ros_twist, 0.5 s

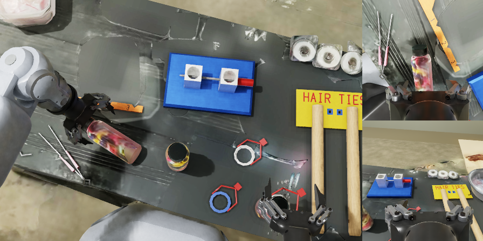R 294 -221 235, 80 8 -59, 12 -99 3, 90. L 327 216 91, -6 -35 -94, 93 -36 8, 86. Camera 165 -23 1134, 21 6 -98, 26 -97 0

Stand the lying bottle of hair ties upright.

right_twist: {linear: {x: 0.000, y: 0.000, z: 0.000}, angular: {x: 0.00, y: 0.00, z: 0.00}}
right_gripper: {position: 0.090}
left_twist: {linear: {x: -0.012, y: 0.008, z: -0.022}, angular: {x: -0.10, y: 0.17, z: 0.15}}
left_gripper: {position: 0.086}
